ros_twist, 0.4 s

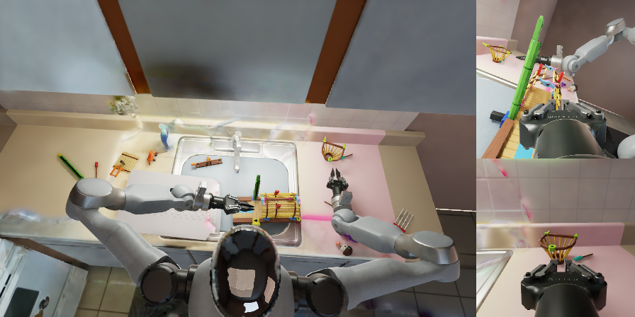R 580 -416 75, 96 -7 -26, -7 -100 0, 14. L 340 -28 126, 1 -97 -24, -92 -10 37, 13. Camera -95 11 1228, 52 3 -85, 6 -100 1

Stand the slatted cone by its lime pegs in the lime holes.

right_twist: {linear: {x: 0.021, y: -0.003, z: -0.007}, angular: {x: 0.01, y: 0.00, z: 0.00}}
right_gripper: {position: 0.014}
left_twist: {linear: {x: 0.000, y: 0.000, z: 0.000}, angular: {x: 0.00, y: 0.00, z: 0.00}}
left_gripper: {position: 0.014}
